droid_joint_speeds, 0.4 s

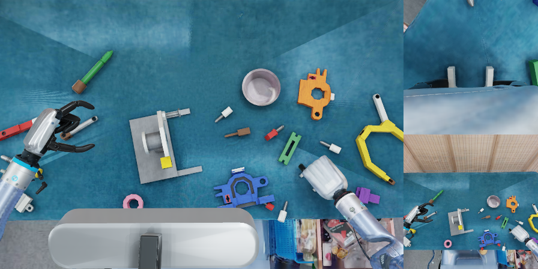R joints 20 -76 -1 -71 -108 55 -12, 301 -352 18, -7 7 -100, 73 68 0, 61, tips -20 84 128, -34 130 146, -35 76 91, -47 74 74, -61 70 60. L joints -29 -63 -6 -91 93 68 -53, 395 223 270, 4 -98 -17, 96 0 27, 77, tips 14 80 136, 30 141 150, 31 83 91, 43 84 73, 56 79 58. Camera 235 -33 1152, 16 0 -99, 1 -100 0

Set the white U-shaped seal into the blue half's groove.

[-0.01, 0.04, 0.00, -0.06, 0.01, 0.00, -0.02, 0.87, 0.000, 0.000, 0.000, 0.000, 0.000, 0.000, 0.000, 0.000, 0.000, 0.000, 0.000, 0.000, 0.000, 0.000, 0.000, 0.00, 0.00, 0.00, 0.00, 0.00, 0.00, 0.00, 0.18, 0.000, 0.000, 0.000, 0.000, 0.000, 0.000, 0.000, 0.000, 0.000, 0.000, 0.000, 0.000, 0.000, 0.000, 0.000]
